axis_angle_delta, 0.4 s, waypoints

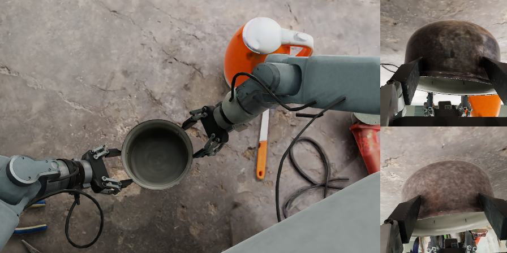R 385 -77 117, 5 68 -73, -100 9 2, 68. L 395 64 119, -5 -69 -72, 100 -5 -1, 67. Camera 107 50 1189, 28 -14 -95, -44 -90 0

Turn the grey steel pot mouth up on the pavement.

right position: -0.3 1.4 0.5; rotation: 0.61 -0.54 0.57 2.0; gripper: 6.6
left position: -0.6 -1.1 0.4; rotation: -0.67 -0.60 -0.44 1.7; gripper: 6.6
